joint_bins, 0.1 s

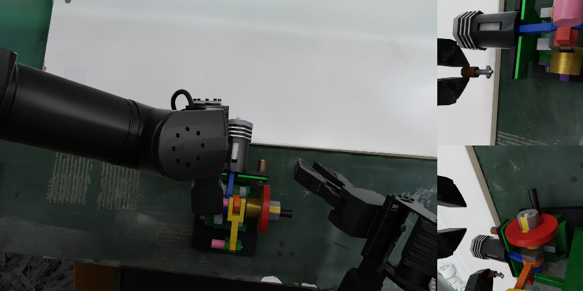R joints -70 -95 92 -154 47 -5 44, 316 -139 142, 50 41 -76, 2 88 48, 31. L joints -129 16 -137 -126 3 18 -50, 388 56 95, 35 4 -94, -8 100 1, 15. Camera 203 9 893, 18 2 -98, 9 -100 0

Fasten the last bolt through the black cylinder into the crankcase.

128 128 128 128 128 128 128 76 129 128 127 126 125 129 131 0
